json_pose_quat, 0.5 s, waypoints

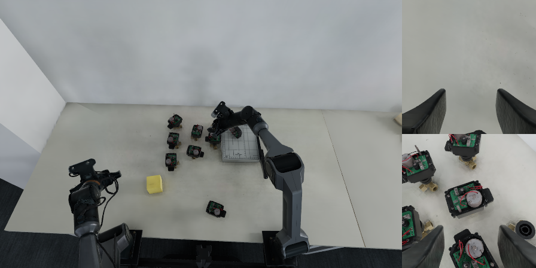R 486 -33 110, 27 63 -73, 87 -49 -10, 49. L 197 386 171, 58 28 -77, 44 -90 0, 45. Camera -94 -2 937, 54 2 -84, 4 -100 0
{"right": {"position": [0.486, -0.033, 0.110], "rotation": [0.224, -0.813, -0.452, -0.290], "gripper": 0.049}, "left": {"position": [0.197, 0.386, 0.171], "rotation": [0.079, -0.916, -0.210, -0.333], "gripper": 0.045}}

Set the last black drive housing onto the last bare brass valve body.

{"right": {"position": [0.472, -0.175, 0.133], "rotation": [0.106, -0.920, -0.292, -0.241], "gripper": 0.048}}
